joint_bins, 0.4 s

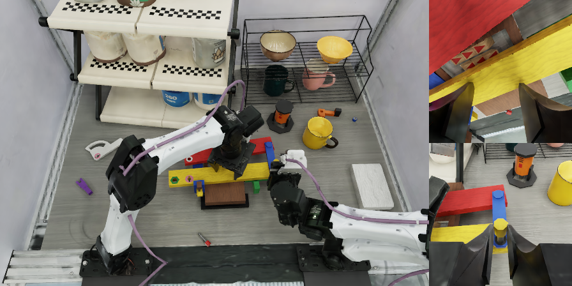R joints 64 54 16 17 64 20, 234 -156 148, 99 0 -15, -1 -100 -3, 16. L joints -53 116 101 -64 -5 -25, 242 -16 103, 17 -9 -98, -45 -89 0, 57. Camera -193 21 953, 53 0 -85, -2 -100 -1

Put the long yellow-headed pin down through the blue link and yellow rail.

129 127 130 133 135 128 67 128 128 128 128 128 128 139
